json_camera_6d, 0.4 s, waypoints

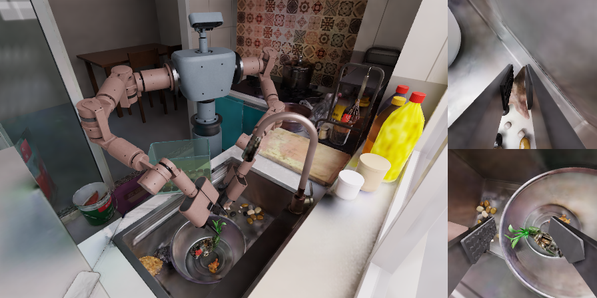R -18 281 879, 48 71 51, -41 70 -58, 76. L -17 266 1123, -49 80 36, -17 -49 85, 15. Camera 706, 0 -83 -56
{"right": {"position": [-0.018, 0.281, 0.879], "rotation": [0.774, -0.072, -0.629, -0.408, 0.703, -0.582], "gripper": 0.076}, "left": {"position": [-0.017, 0.266, 1.123], "rotation": [-0.854, -0.357, -0.378, -0.173, -0.490, 0.854], "gripper": 0.015}}

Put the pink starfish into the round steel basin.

{"right": {"position": [-0.009, 0.197, 0.884], "rotation": [0.816, -0.150, -0.558, -0.250, 0.779, -0.576], "gripper": 0.077}, "left": {"position": [-0.019, 0.265, 1.124], "rotation": [-0.856, -0.357, -0.375, -0.170, -0.489, 0.855], "gripper": 0.013}}
